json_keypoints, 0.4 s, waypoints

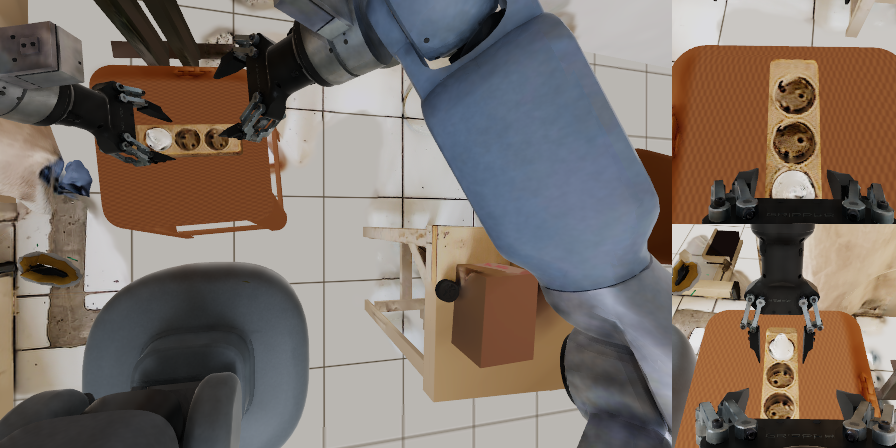R 459 -118 602, -6 66 -75, 100 8 0, 79. L 438 -16 495, 2 -34 -94, -100 -8 0, 64. Camera 296 -199 1011, 0 -20 -98, 0 -98 20
{"right": {"points": [465.4, -198.1, 691.3, 409.3, -122.5, 601.8, 508.0, -114.2, 601.8]}, "left": {"points": [435.2, 25.2, 607.4, 396.4, -19.5, 494.9, 480.0, -12.8, 494.6]}}

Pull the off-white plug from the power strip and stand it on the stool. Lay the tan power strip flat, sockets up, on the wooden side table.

{"right": {"points": [455.9, -156.8, 654.1, 400.5, -81.1, 564.7, 498.1, -72.9, 564.8]}, "left": {"points": [431.6, 60.7, 610.0, 395.2, -8.2, 509.5, 479.2, -0.8, 509.3]}}
